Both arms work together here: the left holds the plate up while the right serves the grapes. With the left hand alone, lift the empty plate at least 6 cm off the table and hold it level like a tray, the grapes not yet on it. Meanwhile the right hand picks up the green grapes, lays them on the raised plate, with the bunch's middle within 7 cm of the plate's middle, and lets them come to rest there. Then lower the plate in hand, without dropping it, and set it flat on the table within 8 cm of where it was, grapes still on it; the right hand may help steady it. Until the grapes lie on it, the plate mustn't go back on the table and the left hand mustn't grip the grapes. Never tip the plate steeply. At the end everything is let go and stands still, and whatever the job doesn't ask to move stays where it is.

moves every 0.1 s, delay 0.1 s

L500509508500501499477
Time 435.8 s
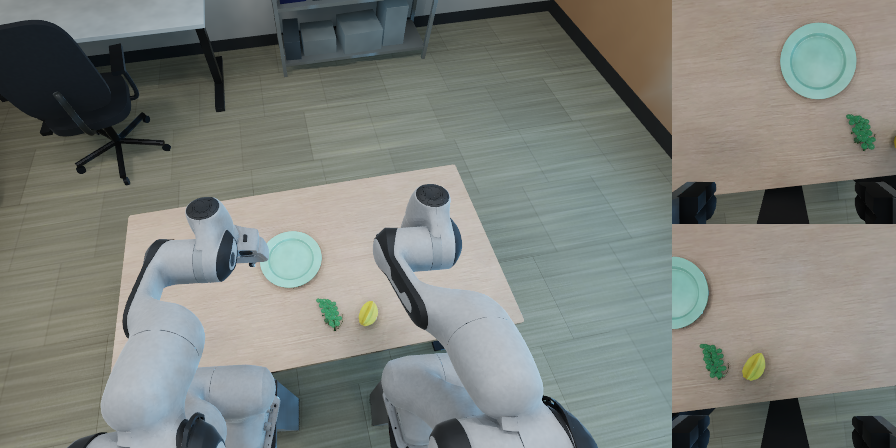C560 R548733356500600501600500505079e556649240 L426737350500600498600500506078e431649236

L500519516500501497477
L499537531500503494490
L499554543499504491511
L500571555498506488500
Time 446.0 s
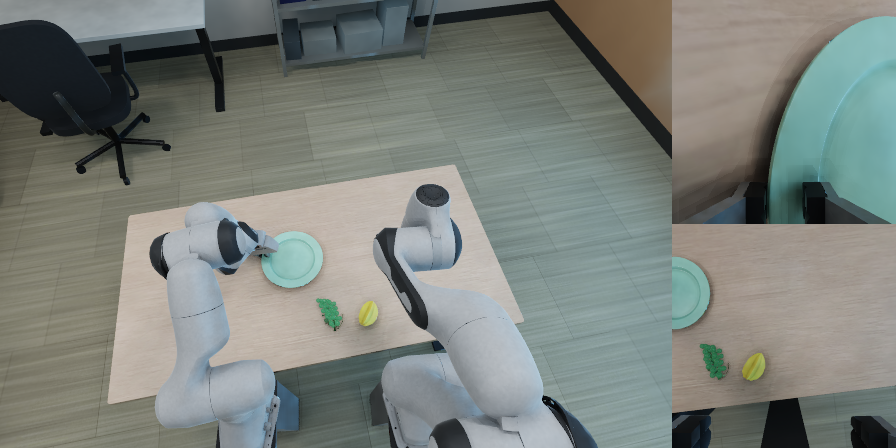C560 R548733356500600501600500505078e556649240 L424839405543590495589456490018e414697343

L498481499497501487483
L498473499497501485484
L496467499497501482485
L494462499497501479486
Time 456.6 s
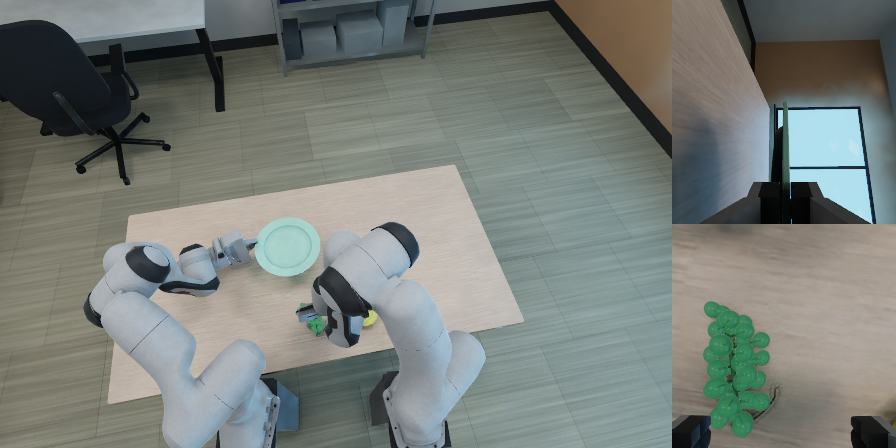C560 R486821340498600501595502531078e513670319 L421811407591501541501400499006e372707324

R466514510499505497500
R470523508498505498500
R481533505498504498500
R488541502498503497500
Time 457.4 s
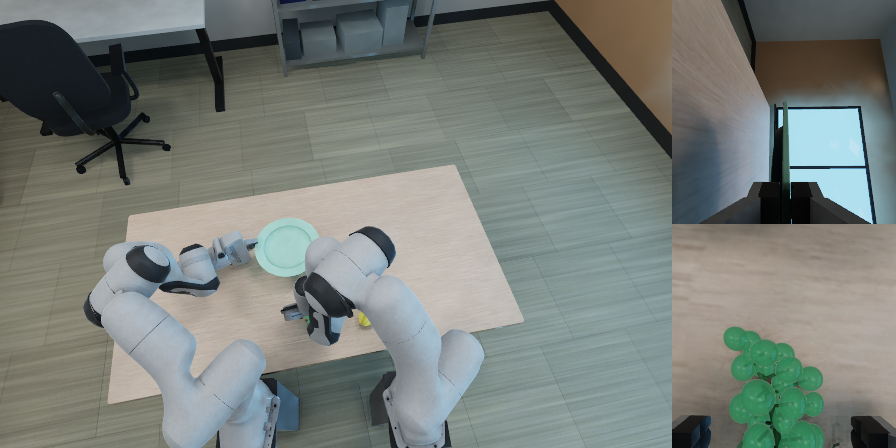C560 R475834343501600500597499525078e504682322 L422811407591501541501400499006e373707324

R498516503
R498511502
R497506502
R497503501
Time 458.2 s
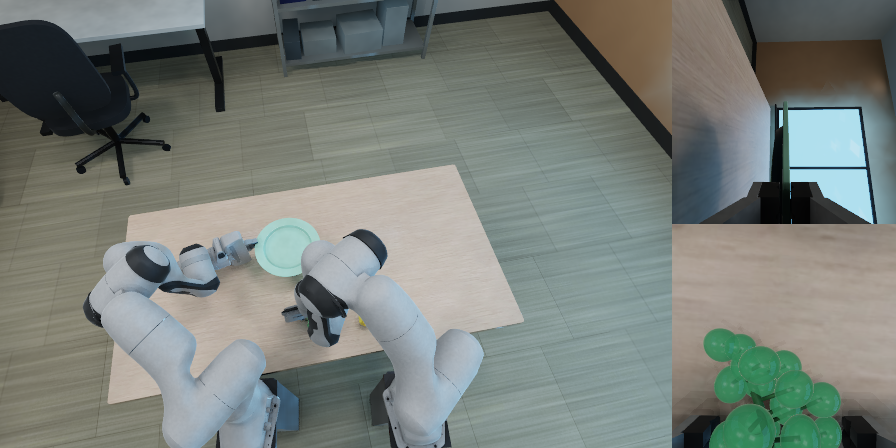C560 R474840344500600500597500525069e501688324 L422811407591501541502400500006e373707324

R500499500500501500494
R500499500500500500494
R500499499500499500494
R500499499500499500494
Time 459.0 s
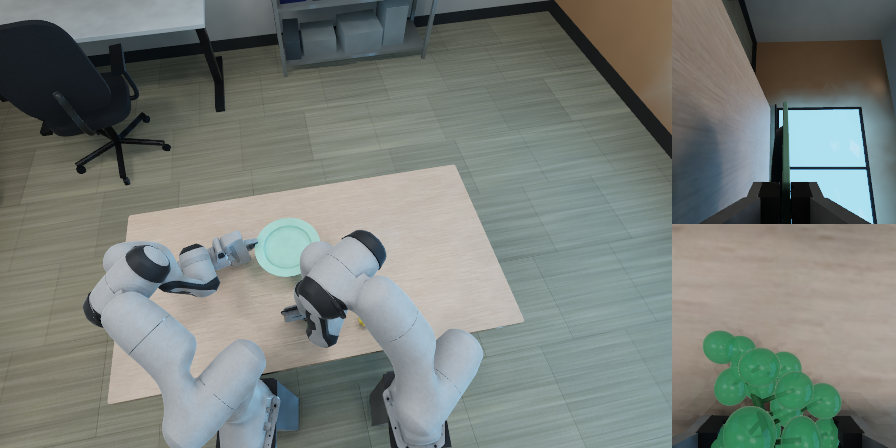C560 R474840344500600501597499524055e501688323 L422811407591501541502400500006e373707324

hold
hold
hold
R501492500
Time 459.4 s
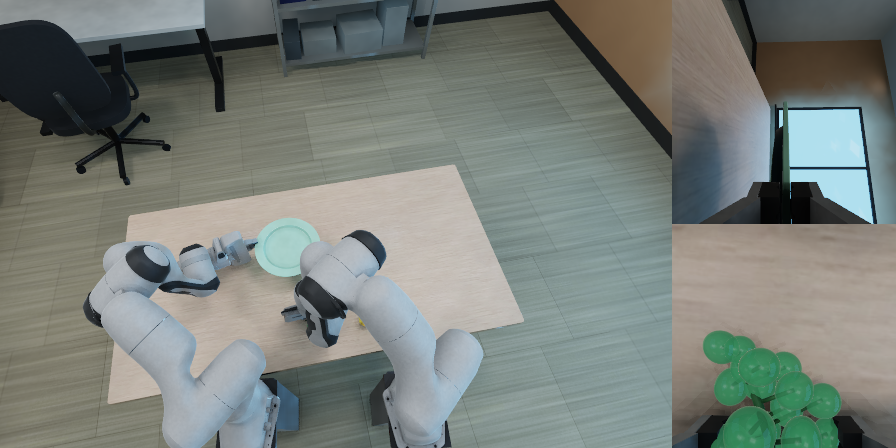C560 R474840344500600501597499525055e501687323 L422811407591501541502400500006e373707324

R501485500
R501469500
R501454499
R502434499
R504420498
R505411499
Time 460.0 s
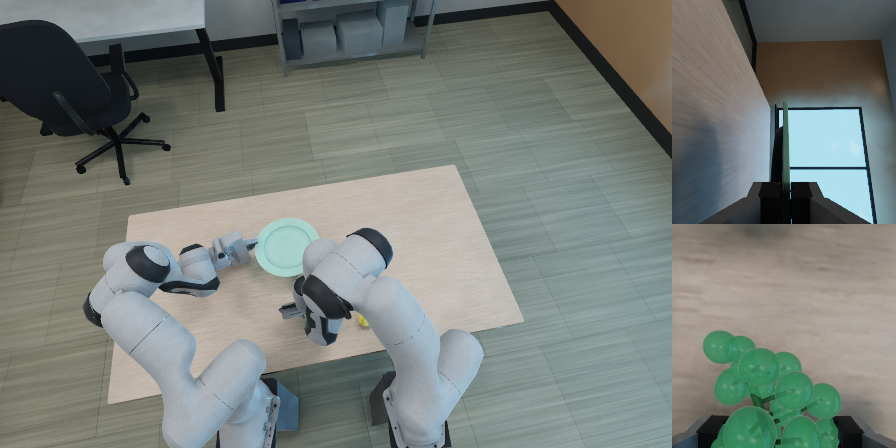C560 R472831345499600502597501525055e505680321 L422811407591501541502400500006e373707324

R506407500498499498500
R501416515499491498500
R496428529499484497500
R489449547499477497500
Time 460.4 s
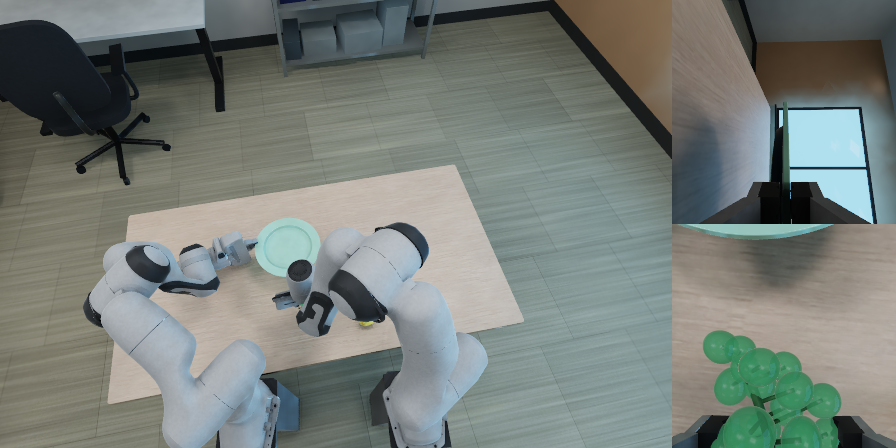C560 R470808347498600501596501529055e519663315 L422811407591501541502400500006e373707324

R483466559499473497500
R475483568499471498500
R470495572498470498500
R467504574498469498500
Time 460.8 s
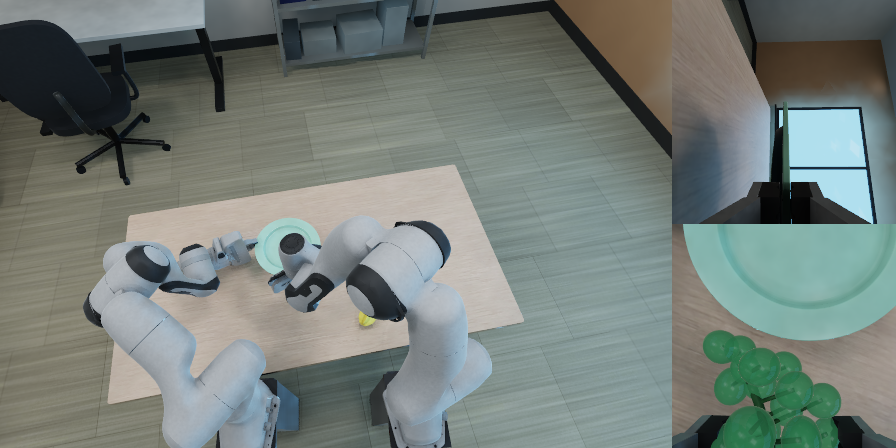C560 R466795363499600502585499553055e526660315 L422811407591501541502400500006e373707324

R465510575497468498500
R464515577498468498500
R464517579498468498500
R468520572499472498500
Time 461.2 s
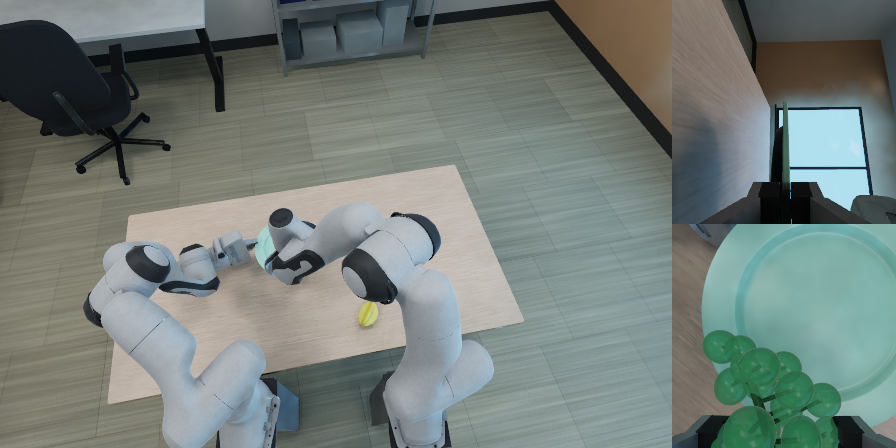C560 R456795383499600501563499578055e525669325 L422811407591501541502400500006e373707324

R472523564499476498500
R480527547499484498500
R486530534499490498500
R492528521499494498500
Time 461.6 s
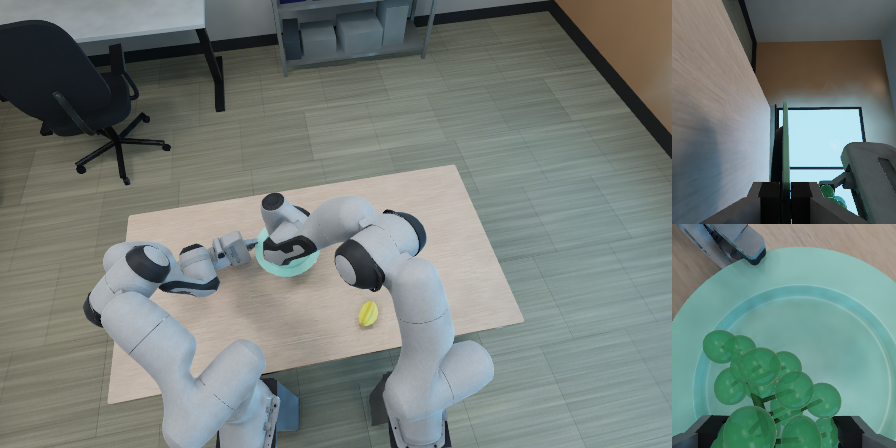C560 R449801398499600501544500590055e521681335 L422811407591501541502400500006e373707324

R495524514499497498500
R497517510
R498511509
R498505508
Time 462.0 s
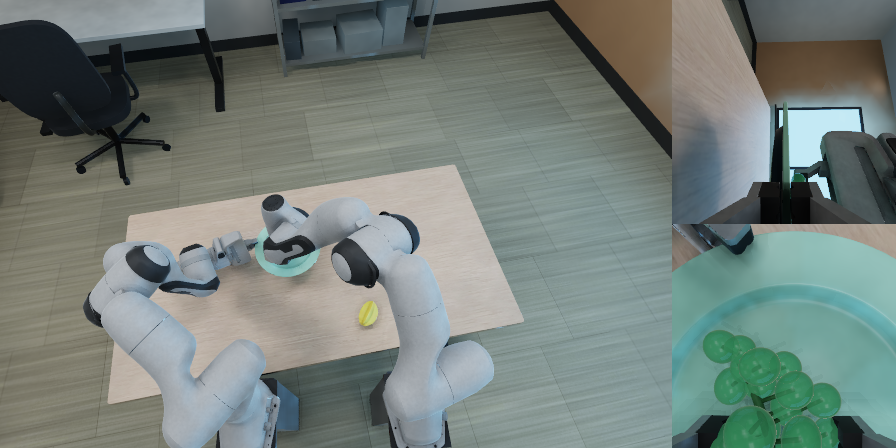C560 R448809401499600499540501591055e520688338 L422811407591501541502400500006e373707324

R499501508
R499499507
R500498507
R500499506501500498523
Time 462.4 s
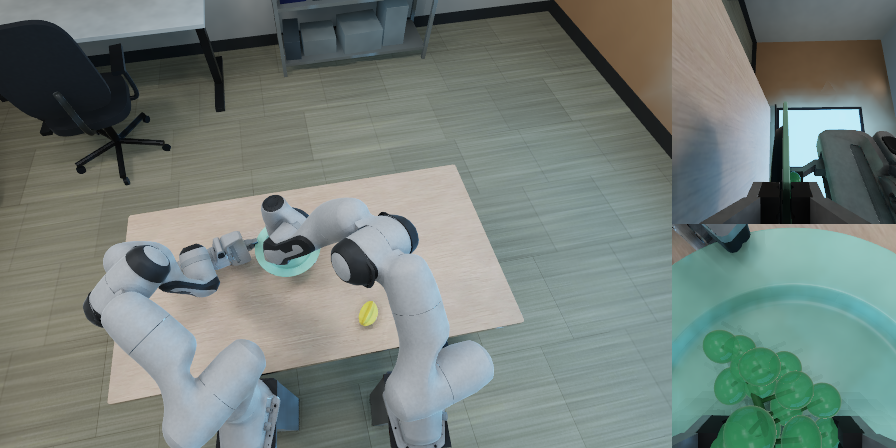C560 R447810401499600499540501591055e520690339 L422811407591501541502400500006e373707324

R500499506501500498523
R501499505500500498515
R500500503
hold
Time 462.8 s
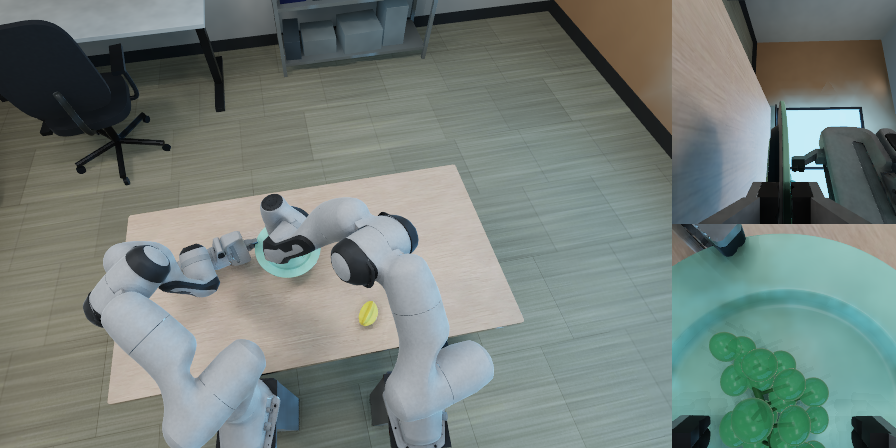C560 R447809403500600500539500592079e519690339 L422811407591502541502400500006e373707324

hold
hold
hold
hold
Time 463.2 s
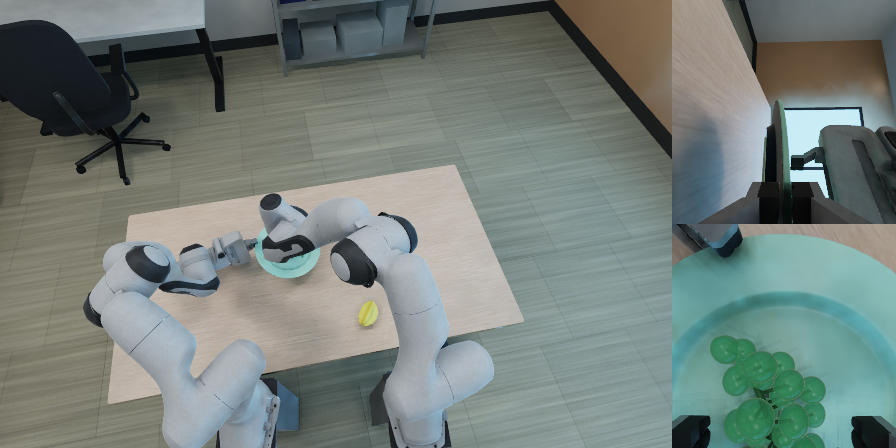C560 R447810403501600500539500592079e519691339 L422811407591502541502400500007e373707324

hold
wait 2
R501491499
R501482499
R502465499
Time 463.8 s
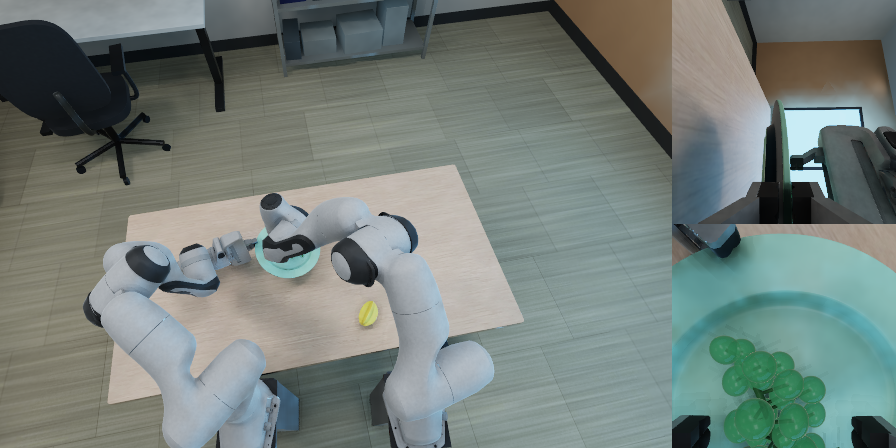C560 R447810403500600500540500592079e520691339 L422811407591501541502400500007e373707324

R503450499
R512436498
R521429494
R534441490
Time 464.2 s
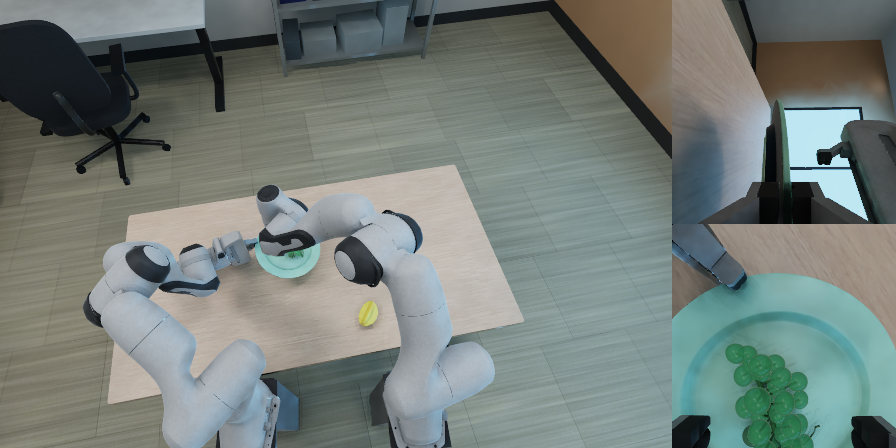C560 R446798405500600501541499591079e522685337 L422811407591501541502400500007e373707324

R544455485
R543473484
R537485483
R524492484
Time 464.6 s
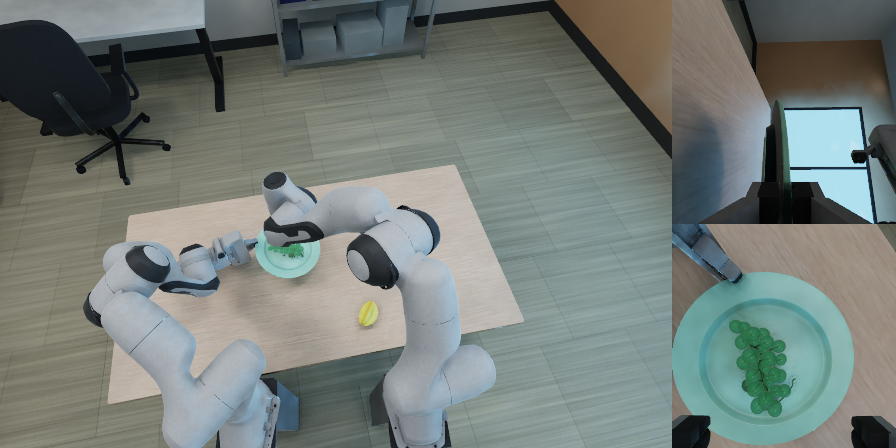C560 R456785406501600501542498591079e528675333 L422811407591501541502400500007e373707324

R513495486
R506496488499498502500
R504496490500498502500
R504496491500498502500
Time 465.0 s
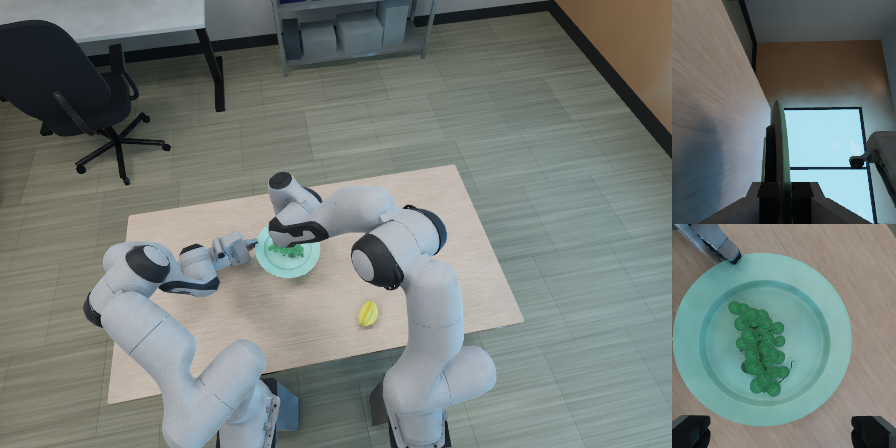C560 R459784404502600500542499591079e530672332 L422811407591501541502400500007e373707324

R504495492500498502500
R504495494
R504496497
R503498499
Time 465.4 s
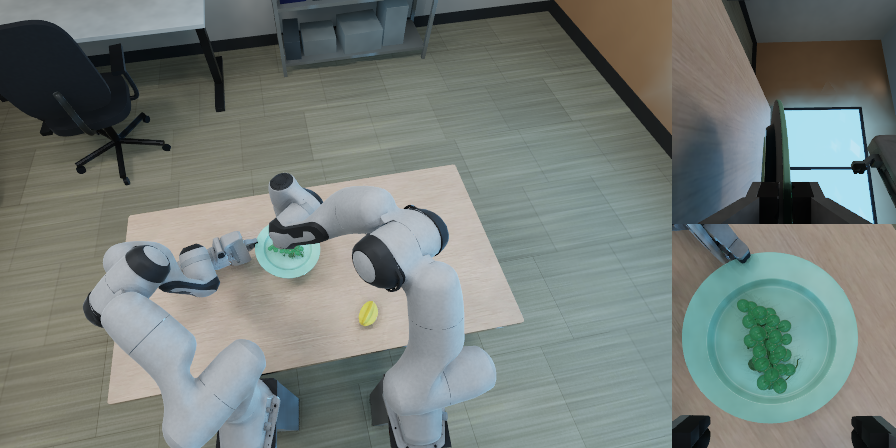C560 R460783402501600499541500591079e531671330 L422811407591501541502400500007e373707324

R502500501
R500502501
R499502501
R498502501
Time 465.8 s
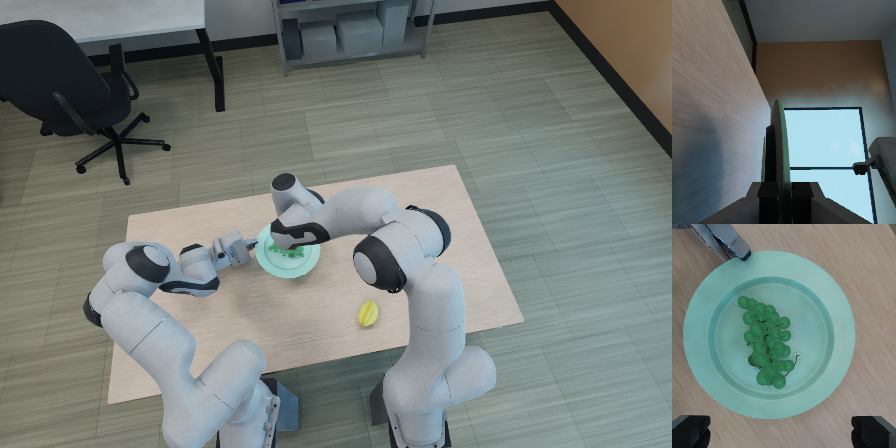C560 R461783402501600500540500592079e531669329 L422811407591501541502400500007e373707324

R497502501
R497502501
R497502501
R497502501
R498502502
R498502502
R499501502
R499501502
R498501502 L500501500500501501494
R498501502 L501502500500501503494
R498500502 L502504500500501506494
R499500502 L503506500501501508494
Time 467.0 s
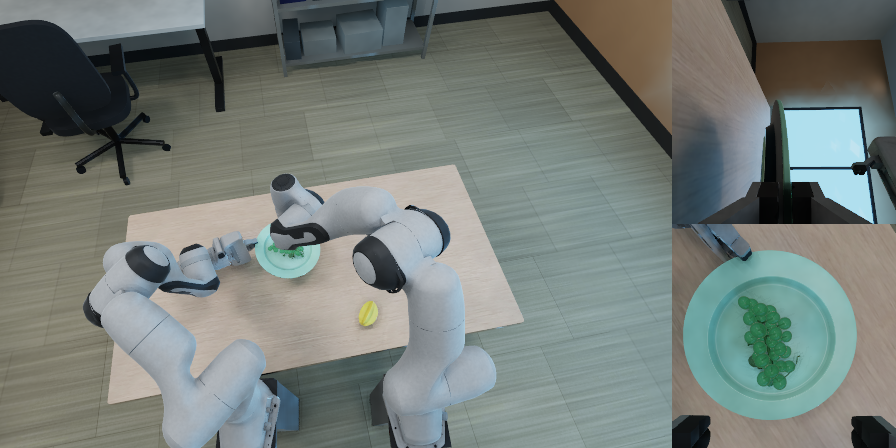C560 R461783402501600500540500592079e531670329 L422811407591501541502400499007e373707324

L504509500500501512494
L506511500500501515494
L507511500500501517494
L508510499500501518494
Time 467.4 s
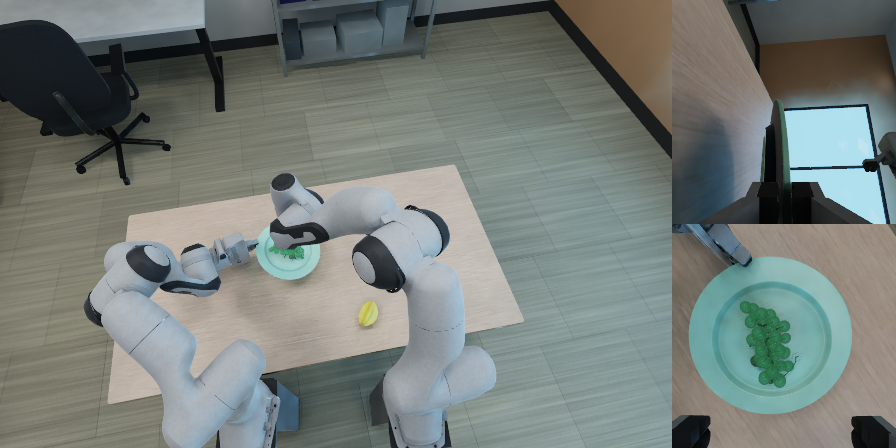C560 R460783402500600500540500592079e531670330 L422813407591505542507400497007e373707324

L508508499500501518494
L507507499500501518494
L506506498500501517494
L505505498499500516494
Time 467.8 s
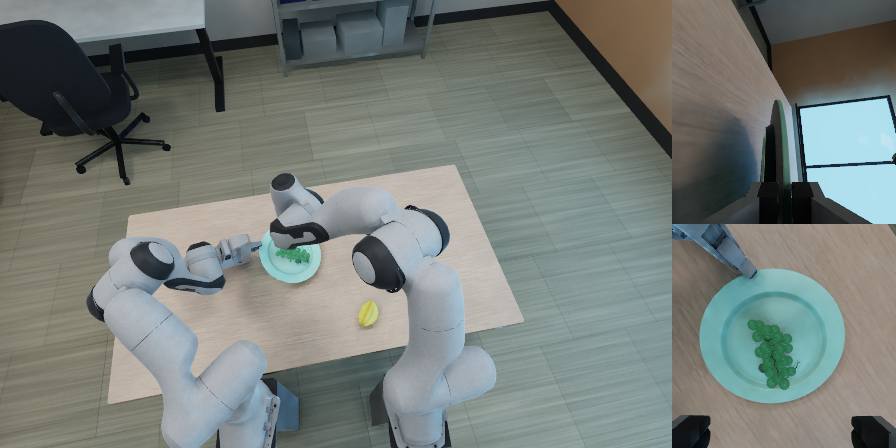C560 R460783402500600500540500592079e531670330 L425817407590517541520402495007e376705326

L504505498499500514494
L503505498499500513494
L500508498499502517494
L498511499499504520494
